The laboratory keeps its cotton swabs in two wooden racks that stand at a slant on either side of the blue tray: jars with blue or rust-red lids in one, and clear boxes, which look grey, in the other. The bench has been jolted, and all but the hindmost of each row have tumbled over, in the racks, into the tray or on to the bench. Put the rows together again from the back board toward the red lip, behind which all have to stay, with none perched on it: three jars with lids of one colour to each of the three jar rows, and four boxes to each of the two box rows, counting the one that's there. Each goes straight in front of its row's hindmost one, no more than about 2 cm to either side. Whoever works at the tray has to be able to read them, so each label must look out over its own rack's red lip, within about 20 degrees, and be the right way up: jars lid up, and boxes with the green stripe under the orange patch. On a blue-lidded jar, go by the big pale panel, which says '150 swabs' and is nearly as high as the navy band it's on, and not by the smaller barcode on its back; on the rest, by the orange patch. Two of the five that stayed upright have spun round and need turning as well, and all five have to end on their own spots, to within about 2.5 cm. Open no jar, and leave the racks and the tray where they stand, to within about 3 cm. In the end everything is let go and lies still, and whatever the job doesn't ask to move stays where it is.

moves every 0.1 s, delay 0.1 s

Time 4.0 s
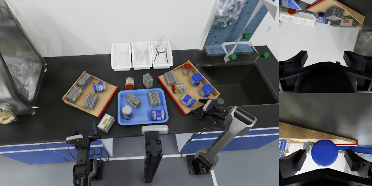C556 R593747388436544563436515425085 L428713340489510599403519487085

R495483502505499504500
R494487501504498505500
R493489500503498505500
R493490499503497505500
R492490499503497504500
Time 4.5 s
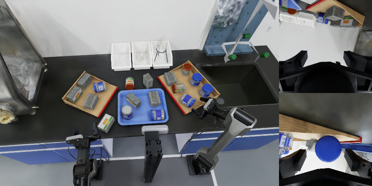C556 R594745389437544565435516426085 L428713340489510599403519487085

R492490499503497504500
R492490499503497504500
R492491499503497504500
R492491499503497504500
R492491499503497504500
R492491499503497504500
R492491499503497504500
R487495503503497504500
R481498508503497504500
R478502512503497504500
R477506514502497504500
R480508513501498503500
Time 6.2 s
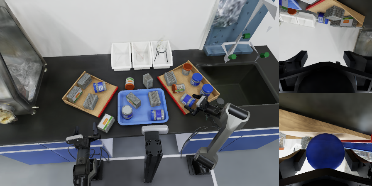C556 R582747396433538564436515425085 L428713340489510599403519487085

R499508504
R500508503
R502507502
R502508501
R502508501
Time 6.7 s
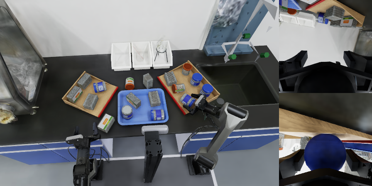C556 R581747397433537564436515425085 L428713340489510599403519487085

R502508501
R502507501499501497468
R503506501499501498468
R503506501499501498482
R503506500498501498485
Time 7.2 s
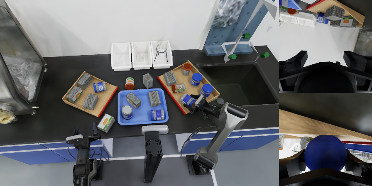C556 R581747398433537564436516425069 L428713340489510599403519487085

R503506500498501498485
R503506500498501498485
R503506500
R503506500498501498490
R503506500498501498490
R503506500498501498490
R503496500498501498490
R502487499
R502473500501502494490
R502459501504502491490
R503456502508503487490
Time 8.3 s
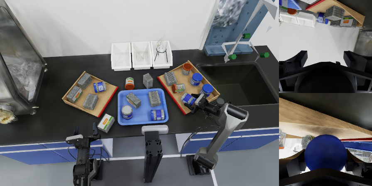C556 R582742399436540566436520426069 L428713340489510599403519487085

R503461503510504485490
R502476501507504489490
R502488501504503494490
R502494501501503498490
R503496501
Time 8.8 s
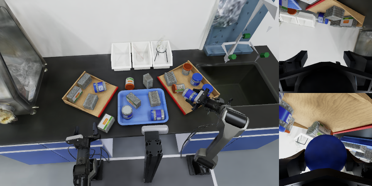C556 R582733399442543569440535428069 L428713340489510599403519487085

R503495501
R503495501
R502496501
R502497501
hold
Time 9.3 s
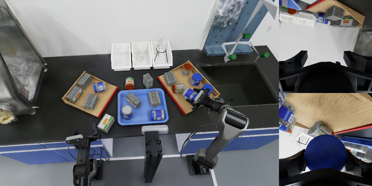C556 R583732399444543571438536430069 L428713340489510599403519487085

hold
hold
hold
R502502501502501496490
R503503503503502491490
R505505504504502485490
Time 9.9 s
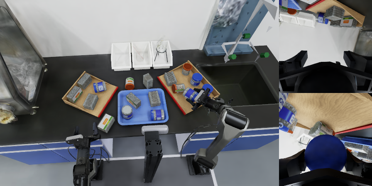C556 R584733400447544572437537431069 L428713340489510599403519487085

R506505505504503481490
R507505504504503478490
R510506504503503476490
R512505504502503475490
R513505504502502474490
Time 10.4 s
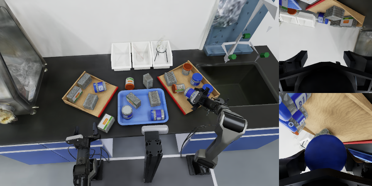C556 R587735401463552577448557436069 L428713340489510599403519487085

R515504503501502474490
R516504502500502474490
R516503501498501473490
R517503500497501473490
R517502500496500473490
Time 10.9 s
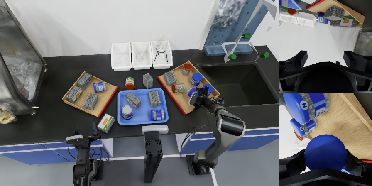C556 R592736402485561578468572438069 L428713340489510599403519487085

R518501500495500473490
R518500499493499473490
R518498499492499472490
R518496500491498472490
R518495500490497472490
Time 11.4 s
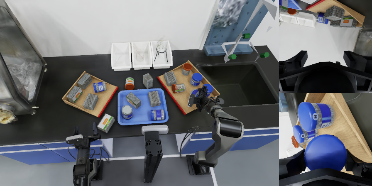C556 R598737401506569572491573432069 L428713340489510599403519487085

R516494500488496473490
R515494499486496473490
R512495497483494475490
R510497496481494476490
R507498496480492477490
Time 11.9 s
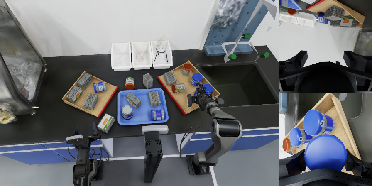C556 R601736400521575563511562422069 L428713340489510599403519487085

R505499496479492478490
R501499496478490480490
R499498496477489481490
R496498496476487483490
R494498495475487484490
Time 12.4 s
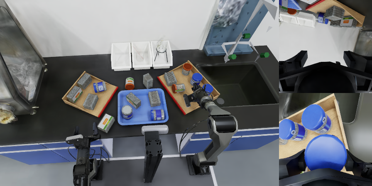C556 R597736398531585544530535411069 L428713340489510599403519487085

R493497495477487485490
R495497495480488487490
R499496496484489488490
R504496496487491489490
R506495496489493489490
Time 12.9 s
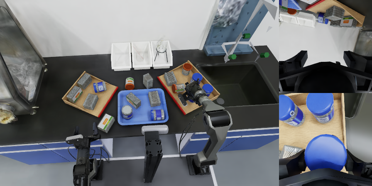C556 R590737398530590531542516411069 L428713340489510599403519487085

R507495496489493489490
R506495496490493490490
R506495495489493490490
R508494495490494490490
R511494495492495490490
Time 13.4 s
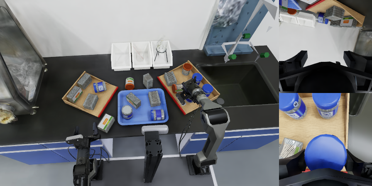C556 R586737398529592526548510413069 L428713340489510599403519487085

R513495495494496490490
R515495495495497490490
R515495495495497490490
R515495495495497490490
R516494495495497490490
R514494496496497491490
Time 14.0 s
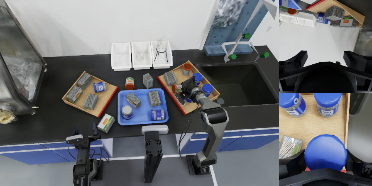C556 R586736398531592523550505413069 L428713340489510599403519487085

R512495498498498493490
R508497499499498495490
R505498500499499497490
R502499499
hold
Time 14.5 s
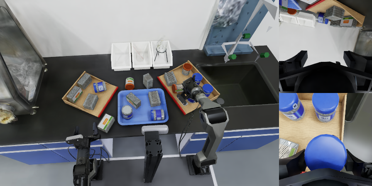C556 R589735397536590522552500415069 L428713340489510599403519487085

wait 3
R500509500
R501517500499500501490
R501523499
R500526499499500503490
R501523499
